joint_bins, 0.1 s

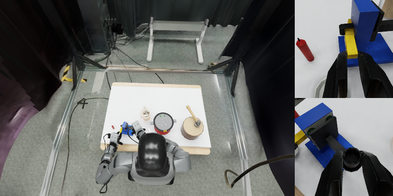R joints -39 3 61 18 54 28 -39, 278 129 102, 62 49 -61, 59 -81 -5, 22. L joints 18 43 -15 12 -35 -21 -13, 242 230 79, 89 -28 -37, -30 -96 1, 14. Camera -124 22 1224, 50 1 -87, 2 -100 0

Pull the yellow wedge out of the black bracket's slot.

128 128 128 128 128 128 127 0 128 128 128 127 128 129 128 0
